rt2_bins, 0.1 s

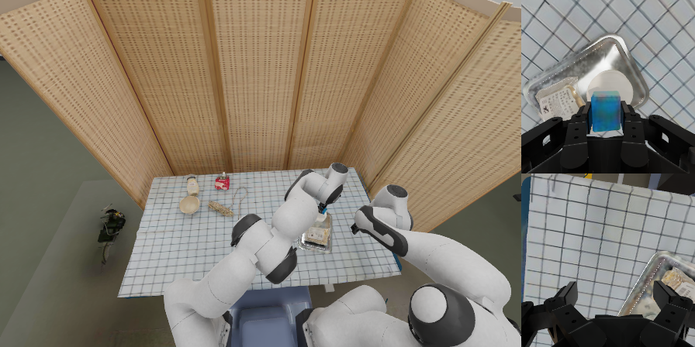R 362 -459 197, 0 0 -100, -26 97 0, 85. L 502 -305 158, -1 -2 -100, 74 -68 1, 30. Camera -69 43 1153, 63 -2 -78, -1 -100 1

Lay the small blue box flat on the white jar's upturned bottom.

0 128 128 128 128 128 128 0 128 128 126 128 128 128 255
